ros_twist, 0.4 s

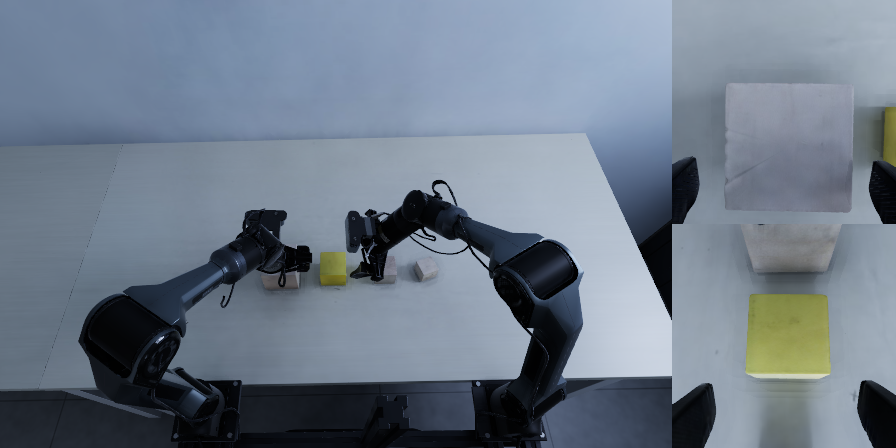R 301 0 92, -3 55 -83, 100 3 -2, 84. L 286 173 102, 33 3 -94, 1 -100 -3, 99. Camera -121 29 911, 53 1 -85, 0 -100 -2

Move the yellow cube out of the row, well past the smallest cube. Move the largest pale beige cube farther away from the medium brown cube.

right_twist: {linear: {x: -0.001, y: 0.034, z: 0.002}, angular: {x: 0.00, y: 0.00, z: 0.00}}
right_gripper: {position: 0.084}
left_twist: {linear: {x: 0.004, y: -0.006, z: 0.016}, angular: {x: -0.01, y: 0.14, z: -0.02}}
left_gripper: {position: 0.099}
